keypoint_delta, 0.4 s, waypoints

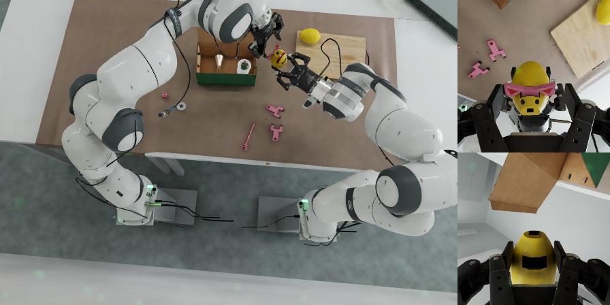R 194 934 608, -78 1 63, -59 32 -74, 56. L 159 865 616, 40 92 4, 63 -31 72, 73. Camera 1182, 1 97 26, 100 -1 0

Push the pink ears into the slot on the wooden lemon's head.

R500500500476513470524487530 L469484487523477513506507533
